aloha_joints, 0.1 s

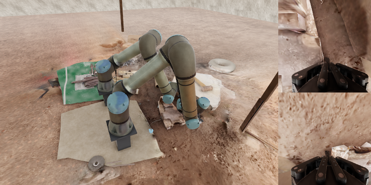R joints 67 -43 116 -160 -70 -101, 555 -219 -163, 8 34 -94, -98 21 0, 0. L joints 45 -35 95 -157 -92 58, 567 -152 -170, 8 -10 -99, 97 -21 10, 0. Camera -105 -828 732, 29 74 -60, 93 -36 0
[0.791, -0.617, 1.662, -2.741, -1.598, 1.014, 0.00, 1.172, -0.755, 2.027, -2.790, -1.217, -1.756, 0.00]

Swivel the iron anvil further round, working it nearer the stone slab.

[0.791, -0.615, 1.661, -2.745, -1.593, 1.007, 0.00, 1.172, -0.756, 2.025, -2.788, -1.216, -1.756, 0.00]
